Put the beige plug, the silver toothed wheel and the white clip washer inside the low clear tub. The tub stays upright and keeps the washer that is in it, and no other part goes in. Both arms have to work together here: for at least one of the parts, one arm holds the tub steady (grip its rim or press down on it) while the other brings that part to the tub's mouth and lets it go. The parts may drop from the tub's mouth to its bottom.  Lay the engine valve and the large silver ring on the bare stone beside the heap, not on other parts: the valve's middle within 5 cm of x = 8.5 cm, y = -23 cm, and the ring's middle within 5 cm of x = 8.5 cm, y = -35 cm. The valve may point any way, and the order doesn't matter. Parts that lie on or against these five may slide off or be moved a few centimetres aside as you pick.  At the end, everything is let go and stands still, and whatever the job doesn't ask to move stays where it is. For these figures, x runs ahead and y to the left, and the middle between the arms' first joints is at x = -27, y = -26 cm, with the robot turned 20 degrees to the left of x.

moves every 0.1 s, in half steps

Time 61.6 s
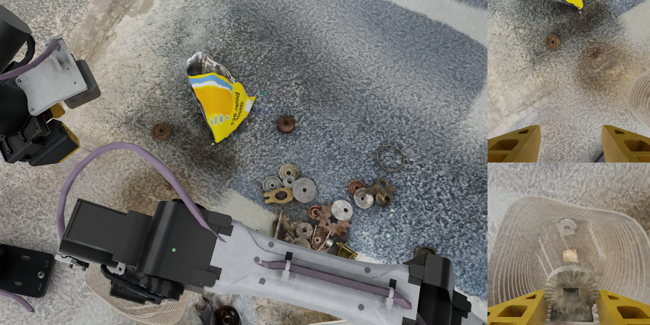C570 R465675277468594508524499597032 L442652317535592519548500412042

R495488497501500504513
R495486495501500504511
R495486495
R495486497
R495486497
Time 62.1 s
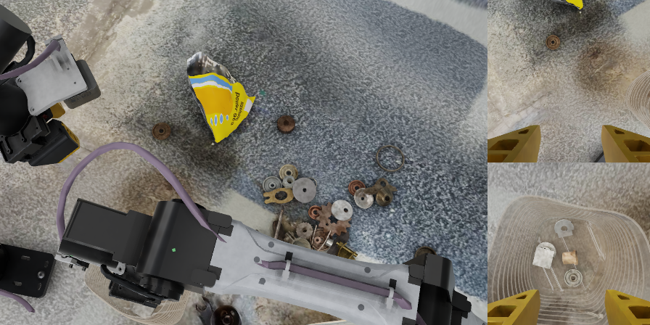C570 R465675277468594508524499597044 L442652317535592519548500412042

R495458497503500512500
R498428499505500519500
R514422505502514516500
R534416510497526511500
R549424521493540506500
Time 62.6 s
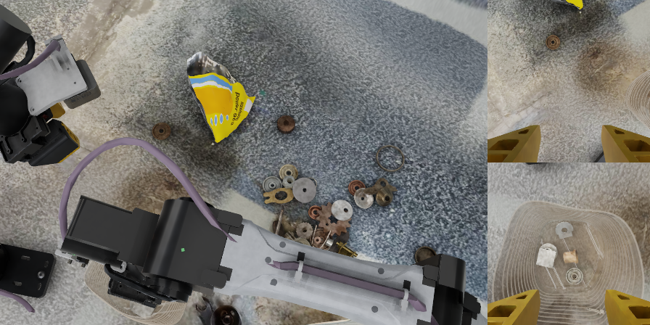C570 R467670277466594509529501596044 L442652317535592519548500412042

R556440527490548501500
R563452536489554499500
R565456543489558497500
R569456542491560496500
R564454541491560498500
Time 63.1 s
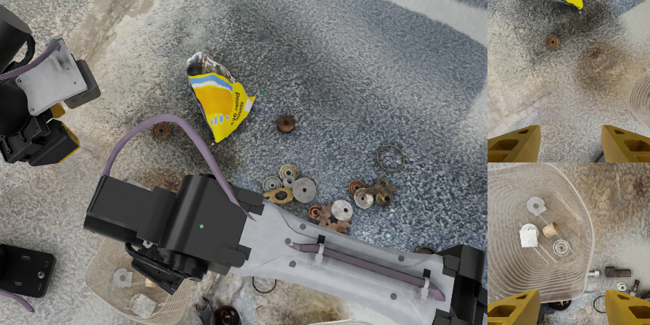C570 R479669282479597510557504582044 L442652317535592519548500412042

R562454540492560500500
R564456539492560500500
R564462539494560500500
R567468537494560500500
R567476537494560500500
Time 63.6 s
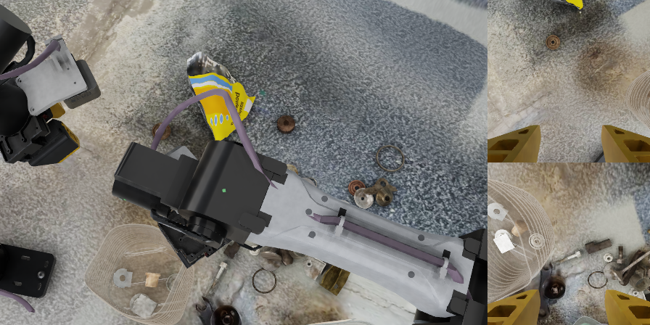C570 R490669288488599508582505557044 L442652317535592519548500412042

R569480534494558500500
R567484535494558500500
R564486533494558500500
R562488532496558501500
R559490530496558501500
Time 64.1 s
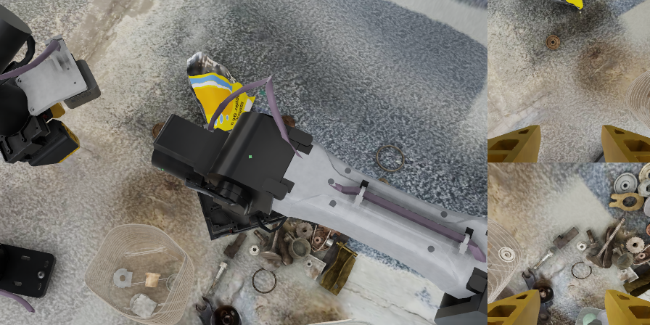C570 R503673294498600505597501526044 L442652317535592519548500412042

R557492529494558501500
R555494529494558501500
R550500524494558501500
R547504521494558501500
R541512516495550503500
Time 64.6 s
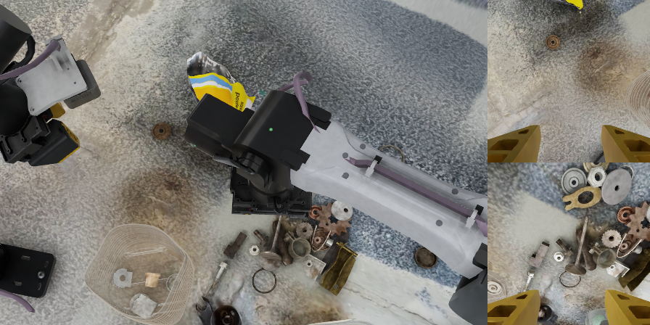C570 R513679299504600499600496492044 L442652317535592519548500412042

R539520515495544505500
R532534512497530505500
R525538508500518506500
R517522502501510506500
R514514498501506504500
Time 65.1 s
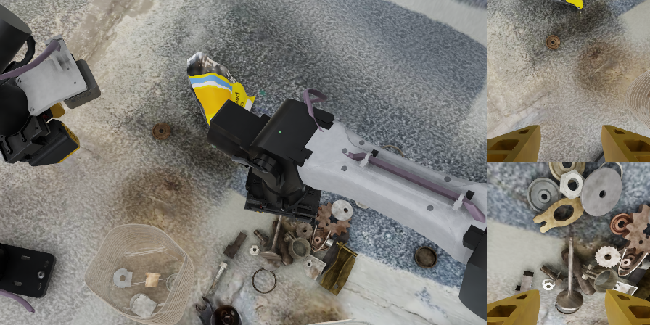C570 R518691300505600496597494478044 L442652317535592519548500412042

R507508502504504507500
R507508502504504507500
R509504502503504505500
R507498502503504505500
R505494505503504505500
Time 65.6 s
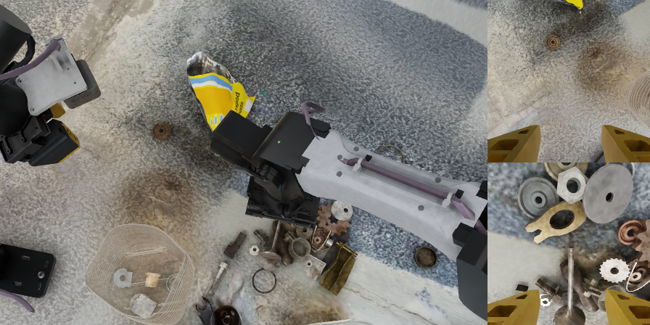C570 R518697300504600497597495478044 L442652317535592519548500412042

R505490503503504505500
R505492505503504505500
R505496505501504504500
R507492504501504504500
R505494503501504504500
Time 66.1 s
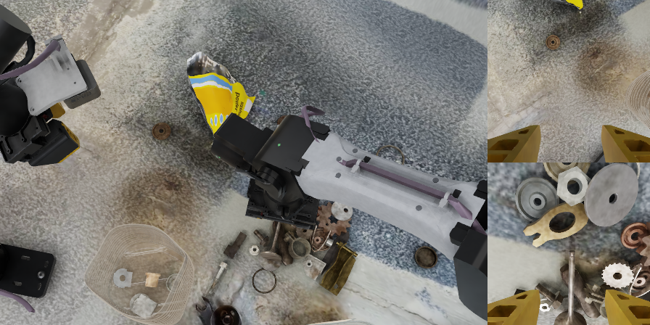C570 R518699300504600497597496478044 L442652317535592519548500412042

R507498502
R507494502
R507492502
R505490505
R505490505
R505490503
R505490505
R505488505
R505490503
R505490505
R505490505
R505490503
R505490503
R505490503
R505488505
R505490505
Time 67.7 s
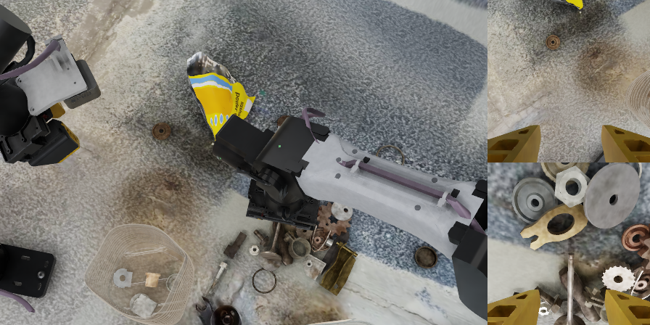C570 R518700300503600497597496478044 L442652317535592519548500412042

R505488503
R502488501
R502488501
R503488503
R503488503
R503488503
R503488503
R503488503
R500488502
R500486502
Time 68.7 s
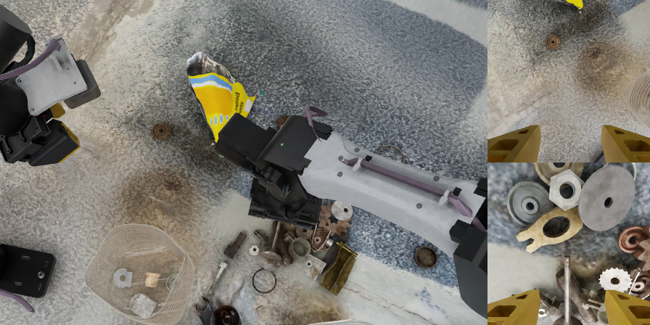C570 R519700300503600496597496477044 L442652317535592519548500412042

R498488500
R498490500
R498492500
R498492500
R498508500502502501475
R496522501502504501475
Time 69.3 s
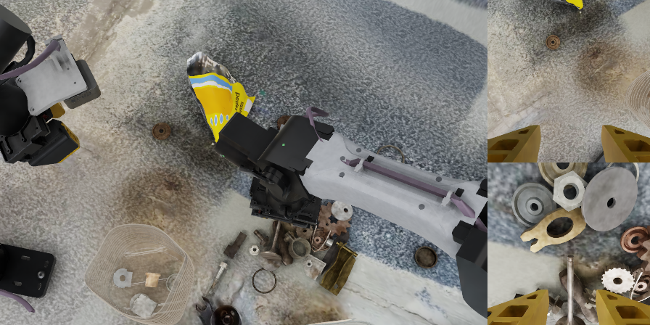C570 R518700301502600497597498476026 L442652317535592519548500412042

R498528500500504500488
R501530498
R501530498
R505532497
R503528497
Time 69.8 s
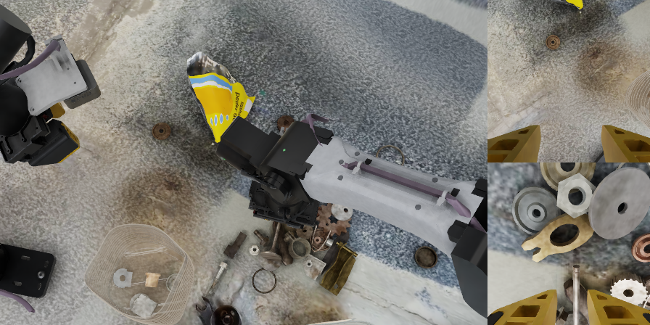C570 R518703301500600499597500475020 L442652317535592519548500412042

R505532495
R505536495
R507536494497500495500
R507534494496500493500
R507534494496500493500
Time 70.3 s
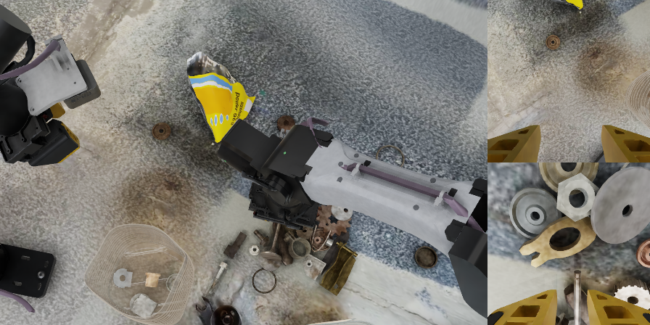C570 R518704301499600500597501474020 L442652317535592519548500412042

R505532495496500493500
R507532494496500493500
R507532494496500493500
R507530494496500493500
R507528494496500493500
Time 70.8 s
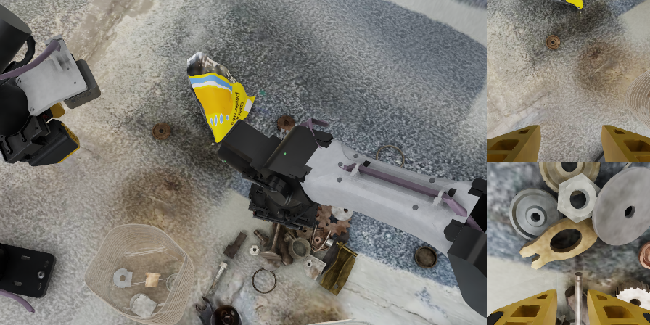C570 R517705301498600500597501474020 L442652317535592519548500412042

R507528494496498493500
R507528494496498493500
R507528494496498493500
R507528494496498493500
R507528494496498493500
R507524494496498493500
R503514497
R502506500
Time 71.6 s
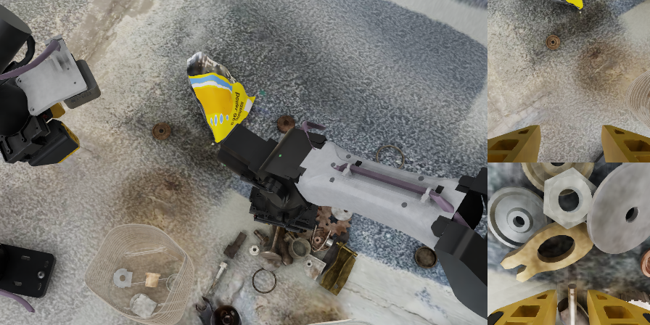C570 R518708300501600498597498474020 L442652317535592519548500412042

R500500500
hold
R500500500500498500481
R500500500500498500481
hold
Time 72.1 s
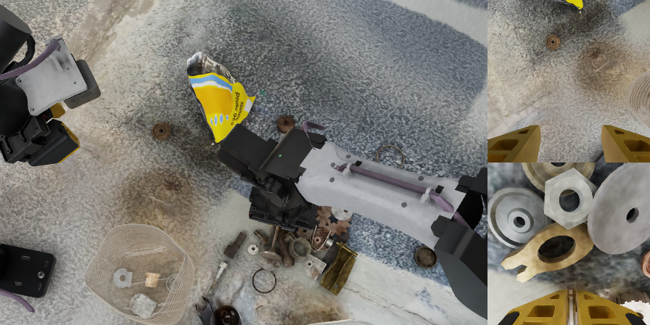C570 R518708301501600498597498474005 L442652317535592519548500412042

hold
hold
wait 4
R500472502
R503442503
R498414509
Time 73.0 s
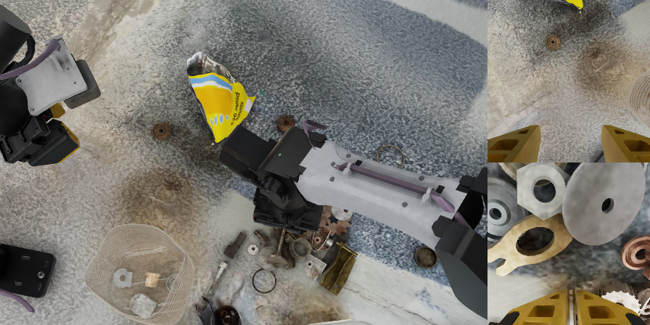C570 R521706299506600494597492475005 L442652317535592519548500412042

R483392523506500509497
R486384541510502514497
R493382553512502515497
R508402570512502515497
R516422580512500514497
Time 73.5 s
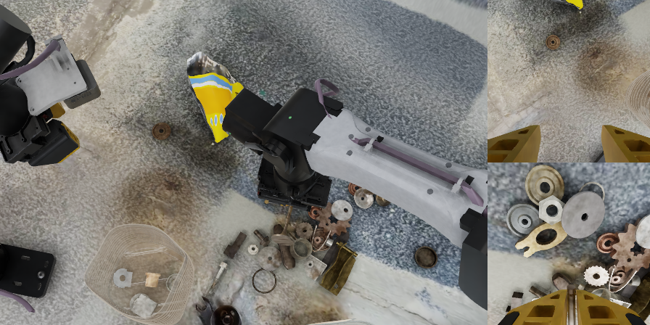C570 R523693305506600494596493474005 L442652317535592519548500412042

R524444587509498512497
R529460588509496510497
R530476585506496507497
R531490583503496503497
R531494583503494503497
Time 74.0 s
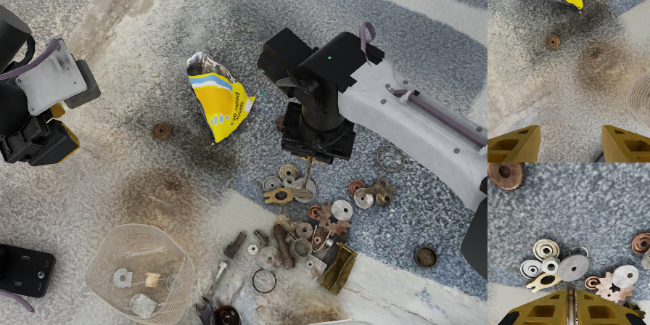C570 R531689322503600496596496472005 L442652317535592519548500412042

R531492583505494503497
R532490585505494505497
R532492585505496505497
R533502582505496503497
R532512578505496503497
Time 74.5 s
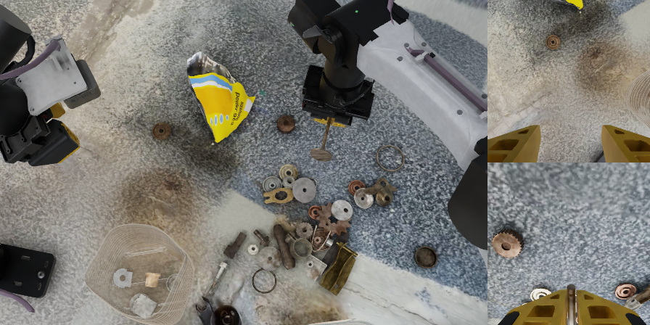C570 R539691338502600496596497472005 L442652317535592519548500412042

R527530567505496503497
R523540556504496501497
R510528541504496501497
R504526532505496503497
R499520527507498504497
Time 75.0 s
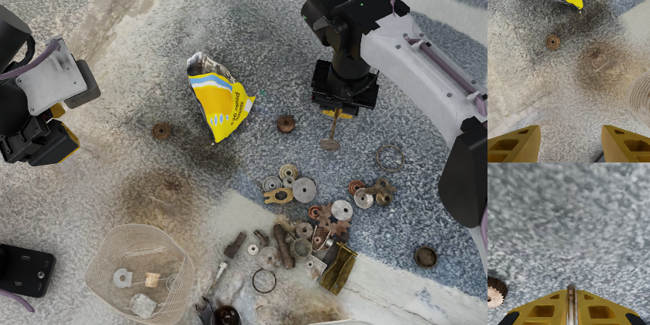C570 R543700345502600495597497474005 L442652317535592519548500412042

R502522524507498502497
R507520511
R507524504
R505524505
R505524505
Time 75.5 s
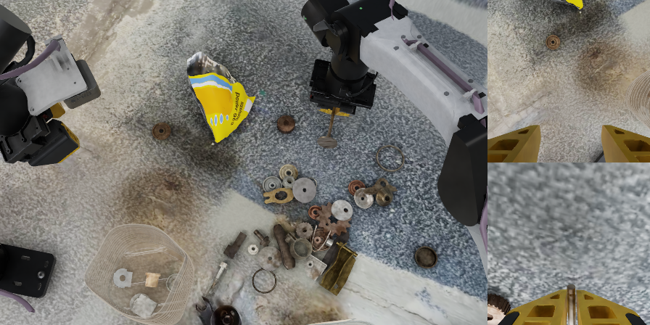C570 R543704347501600497597498475005 L442652317535592519548500412042

R507522504
R507520504
R507520504
R507516504
R507516504
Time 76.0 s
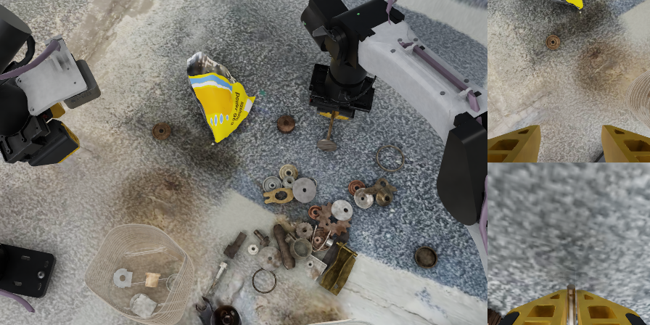C570 R543707347501600497597498475005 L442652317535592519548500412042

R505514505
R505512505
R507510502
R505506505
R505504505
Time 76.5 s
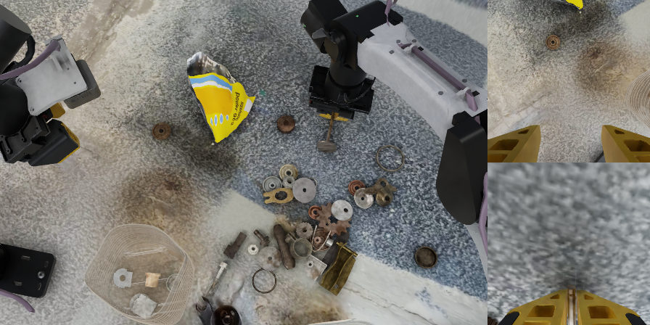C570 R543709347501600497597498475005 L441652317535592519548500412042

R505504505
R505504505
R505504505
R505504505
R505504505
R505504505
R505504505
R505504505
R503504503
R503502503
R503502503
R503502503
R503502503
R503502503
R503502503
R503502503
R503502503
R503500503
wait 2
R500498502
R500496502
R500496502500500502523
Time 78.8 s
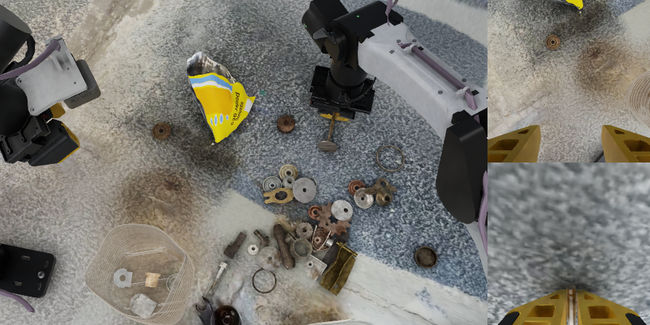C570 R544709348502600497597498475008 L441652317535592519548500412042

R500496502500500502523
R500496502500500502515
hold
R496496501
R496498499
R496468501
R496440501
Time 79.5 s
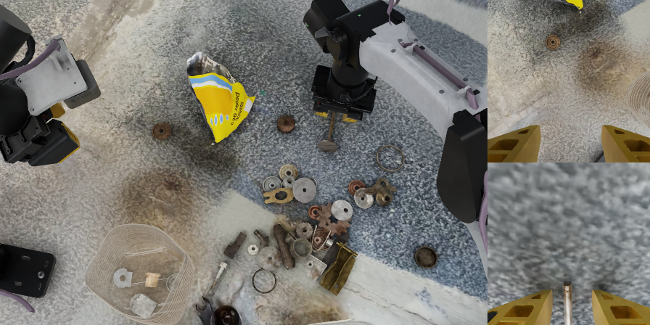C570 R545708347502600495597496475026 L441652317535592519548500412042

R493414506508500500500
R489400515517500502500
R491400513521500501500
R489392513527500499500
R489390515529500501500
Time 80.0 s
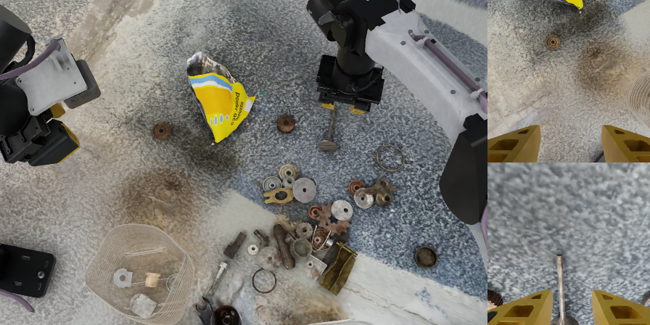C570 R546699348505600498597495475026 L441652317535592519548500412042

R487392514527500501500
R484406508523502502500
R483420506521502503500
R484428504519502503500
R486430502517502502500
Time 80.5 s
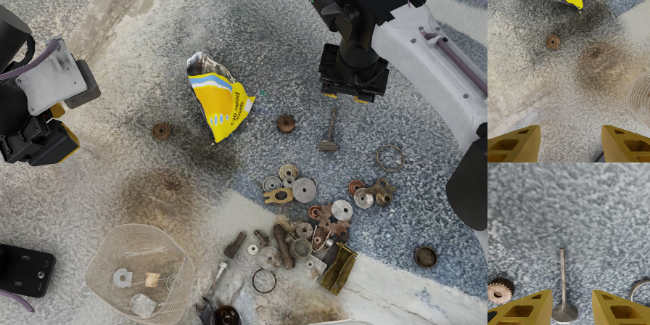C570 R546692349506600504597495475026 L441652317535592519548500412042

R487434499515502502500
R486440502514500505500
R484440502514500505500
R484442502514500505500
R483442504514500507500
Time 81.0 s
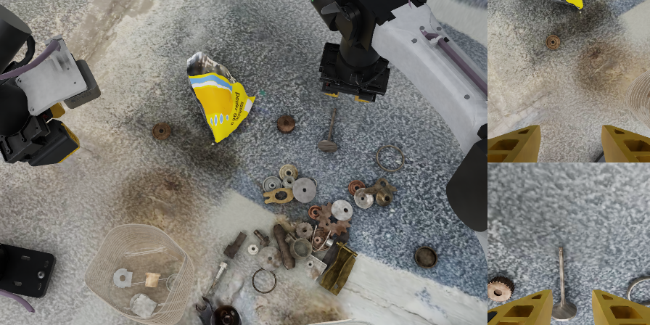C570 R546691349507600505597494474026 L441652317535592519548500412042

R482444503514500507500
R484444502514500505500
R484444502514500505500
R484444502514500505500
R484444502514500505500
R484444502514500505500
R484444502514500505500
R486448502512502505500
R492464500507502504500
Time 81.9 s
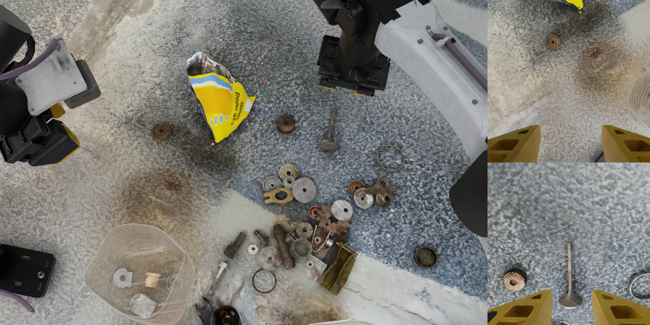C570 R544685349505599510597498475026 L441652317535592519548500412042

R498488500
hold
R501506498
R501506498
R501506498
